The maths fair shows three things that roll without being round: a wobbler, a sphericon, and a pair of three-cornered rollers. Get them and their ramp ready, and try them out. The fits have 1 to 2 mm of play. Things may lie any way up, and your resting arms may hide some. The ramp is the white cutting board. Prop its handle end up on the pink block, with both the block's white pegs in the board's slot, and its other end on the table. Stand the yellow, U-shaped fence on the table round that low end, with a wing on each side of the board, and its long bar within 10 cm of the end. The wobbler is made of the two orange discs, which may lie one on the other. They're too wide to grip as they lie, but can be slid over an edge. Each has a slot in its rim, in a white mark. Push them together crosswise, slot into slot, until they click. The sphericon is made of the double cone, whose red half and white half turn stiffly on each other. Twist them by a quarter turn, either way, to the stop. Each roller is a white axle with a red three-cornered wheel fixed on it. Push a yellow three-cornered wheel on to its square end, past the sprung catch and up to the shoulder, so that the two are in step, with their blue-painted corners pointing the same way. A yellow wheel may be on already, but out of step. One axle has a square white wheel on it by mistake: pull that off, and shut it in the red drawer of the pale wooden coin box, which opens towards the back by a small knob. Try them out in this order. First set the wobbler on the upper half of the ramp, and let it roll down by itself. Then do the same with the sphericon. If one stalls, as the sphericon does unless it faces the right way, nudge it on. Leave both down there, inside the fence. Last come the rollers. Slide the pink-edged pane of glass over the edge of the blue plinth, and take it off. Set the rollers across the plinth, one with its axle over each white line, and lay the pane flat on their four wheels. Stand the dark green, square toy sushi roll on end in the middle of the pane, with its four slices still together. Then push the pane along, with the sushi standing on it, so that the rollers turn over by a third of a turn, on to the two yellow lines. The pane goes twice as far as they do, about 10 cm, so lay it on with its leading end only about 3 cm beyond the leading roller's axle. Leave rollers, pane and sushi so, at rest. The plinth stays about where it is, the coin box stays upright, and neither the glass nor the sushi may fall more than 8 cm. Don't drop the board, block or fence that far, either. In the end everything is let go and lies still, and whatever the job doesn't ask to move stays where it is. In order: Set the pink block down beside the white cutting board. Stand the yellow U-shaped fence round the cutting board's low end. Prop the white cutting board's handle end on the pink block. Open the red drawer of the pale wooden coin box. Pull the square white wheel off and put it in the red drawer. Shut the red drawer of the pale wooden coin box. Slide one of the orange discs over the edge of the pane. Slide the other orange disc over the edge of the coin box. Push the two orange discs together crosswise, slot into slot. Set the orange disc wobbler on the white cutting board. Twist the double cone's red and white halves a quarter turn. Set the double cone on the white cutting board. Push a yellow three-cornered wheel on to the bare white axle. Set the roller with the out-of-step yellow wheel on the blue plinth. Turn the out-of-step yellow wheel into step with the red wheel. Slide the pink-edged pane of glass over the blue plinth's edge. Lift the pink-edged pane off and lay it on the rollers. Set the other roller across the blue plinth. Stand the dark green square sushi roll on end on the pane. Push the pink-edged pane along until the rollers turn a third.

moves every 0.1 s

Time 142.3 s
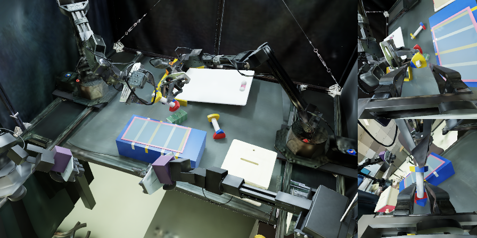C544 R488664448463526411436563545020 L478659449573566517469555423062

R499504502505499500490 L455471489500508500500
R497506504509499501490 L446472490500512500500
R493511508520498502490 L440474491500515500500
R490517510529496503490 L438479494502517500500
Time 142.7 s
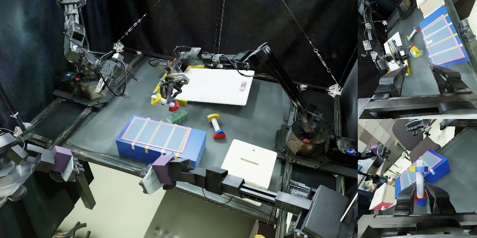C544 R487668450465539415435555552020 L458647445575566505458553427062

R488519512535495503490 L451486497502514500500
R486517514539495504490 L464492499502510500500
R486514515540495505490 L482498502503505500500
R486512518541495505490 L493502502503503500500
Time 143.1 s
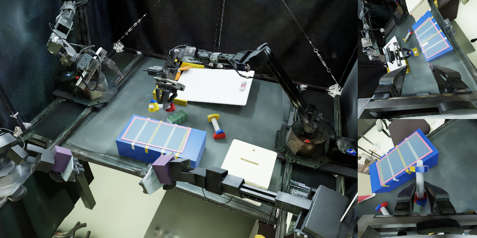C544 R483677454468572438429526566020 L447643444575566496450553432062

R485511518541495505490 L498503501503501500500
R487514518540495504490 L499504501
R488515516538495504490 L499504501
R489513516537495504490 L499503500
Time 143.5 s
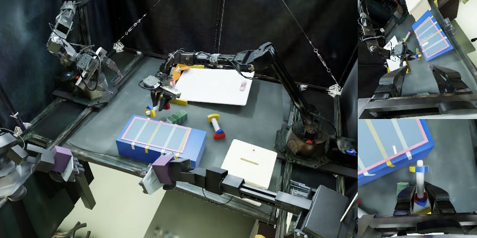C544 R478684459467591475424491565020 L447643444575566497450554432062

R492508514529496503490 L500504500
R494504510521497502490 L499503500
R498504507512499502490
R500507506506500502490
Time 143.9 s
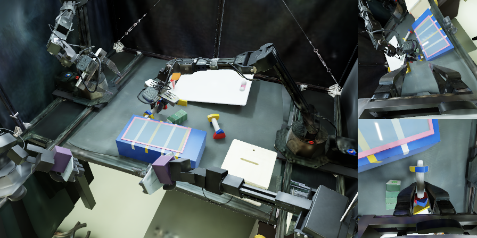C544 R476688461466594494422476557020 L446644444575566498450555433062

R500514504
R500520503
R501522502
R503525501
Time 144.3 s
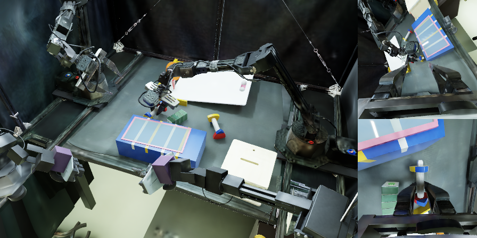C544 R475692462464593496423473557020 L446644444575566498450555433062

R503521500
R503516501
R503512501
R503510500
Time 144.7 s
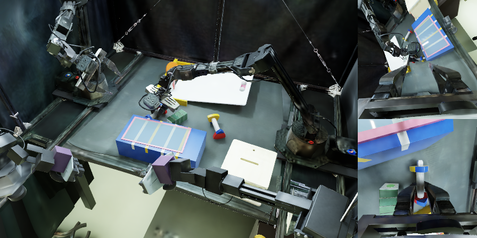C544 R475695462464593496423473557020 L446644444575566498450555433062

R503509500500500498522
R503509501500500498522
R502508501500500499517
R502505501
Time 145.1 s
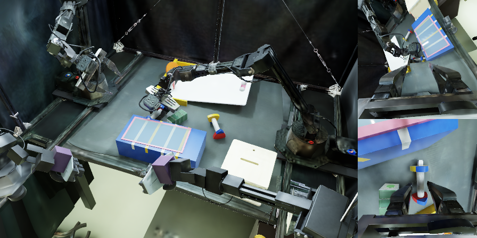C544 R476696462465593496422473557040 L446644444575566498450555433062

R502504501
R502504501
hold
hold
